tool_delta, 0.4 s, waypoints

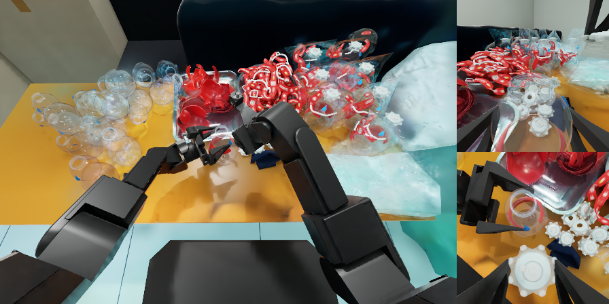R 38 467 309, -31 88 36, 76 0 65, 48. L -29 547 364, 88 0 48, 48 1 -88, 73. Base. Camera 683, -1 87 49, 100 1 0

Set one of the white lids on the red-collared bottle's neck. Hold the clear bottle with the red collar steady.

R532487521502499497487 L500500500500500500496 B500500500
